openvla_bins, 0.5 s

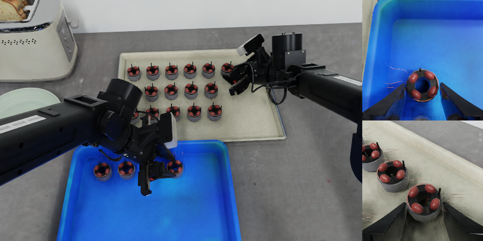R 131 -126 820, -59 -15 79, 71 -56 42, 38. L -23 95 642, 60 45 66, 6 80 -59, 37. Camera 604, 0 -59 -81

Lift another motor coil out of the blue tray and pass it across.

128 127 128 129 127 127 145 128 128 128 128 128 128 58
